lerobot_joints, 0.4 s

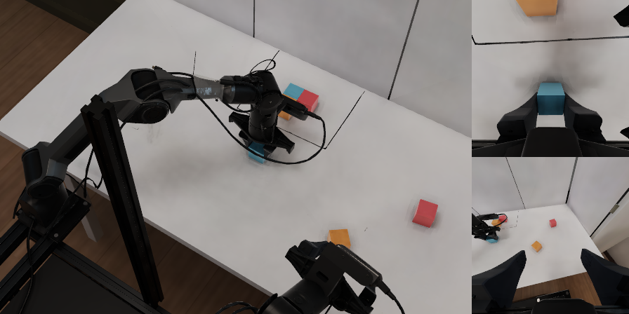R joints -11 0 -27 2 62 0, 110 -322 247, 83 -16 -53, -19 -98 0, 100. L joints -39 140 -114 3 69 -39, 374 1 22, -1 1 -100, -2 -100 -1, 40. Camera -371 -396 1270, 47 29 -84, 53 -85 0
{"right_j1.pos": -11.3, "right_j2.pos": -0.3, "right_j3.pos": -26.8, "right_j4.pos": 1.5, "right_j5.pos": 61.9, "right_j6.pos": -0.2, "right_grip.pos": 100, "left_j1.pos": -39.3, "left_j2.pos": 139.7, "left_j3.pos": -113.9, "left_j4.pos": 2.5, "left_j5.pos": 68.8, "left_j6.pos": -39.4, "left_grip.pos": 40}

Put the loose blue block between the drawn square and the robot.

{"right_j1.pos": -10.5, "right_j2.pos": 2.4, "right_j3.pos": -27.3, "right_j4.pos": 1.1, "right_j5.pos": 61.2, "right_j6.pos": -0.7, "right_grip.pos": 73, "left_j1.pos": -39.3, "left_j2.pos": 140.0, "left_j3.pos": -114.4, "left_j4.pos": 2.5, "left_j5.pos": 69.5, "left_j6.pos": -39.5, "left_grip.pos": 72}
